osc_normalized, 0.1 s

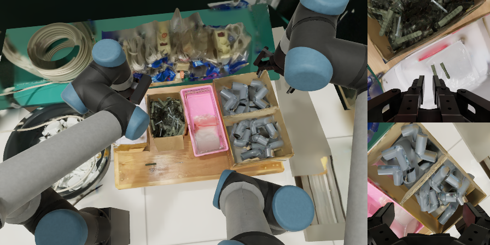R 335 -309 306, -1 0 -100, -65 -76 1, 85. L 404 130 127, 0 0 -100, -88 48 0, 13. Camera -9 -24 933, 37 -2 -93, -10 -99 -1

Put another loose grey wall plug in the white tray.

[0.000, 0.000, 0.000, 0.000, 0.000, 0.000, -1.00, 0.020, -0.113, 0.002, 0.000, 0.000, -0.119, 0.70]
